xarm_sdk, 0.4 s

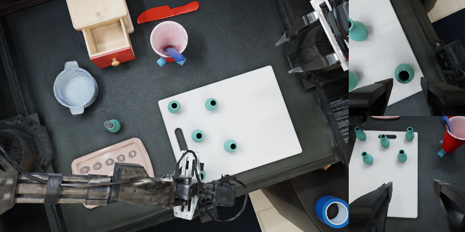R -15 -263 219, -5 76 -65, 100 7 0, 61. L -225 4 70, -15 -31 -94, -91 42 0, 43. Camera -106 25 753, 8 -3 -100, -32 -95 0
right.set_servo_cartesian([-15.1, -262.9, 219.4, 179.6, -49.4, 94.5])
right.set_gripper_position(850)
left.set_servo_cartesian([-225.1, 4.3, 70.2, 179.9, -20.2, -115.1])
left.set_gripper_position(593)

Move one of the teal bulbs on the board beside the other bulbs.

right.set_servo_cartesian([-15.2, -262.9, 219.5, 179.7, -49.4, 94.4])
left.set_servo_cartesian([-223.9, -3.9, 80.4, 180.1, -21.8, -114.9])
left.set_gripper_position(603)
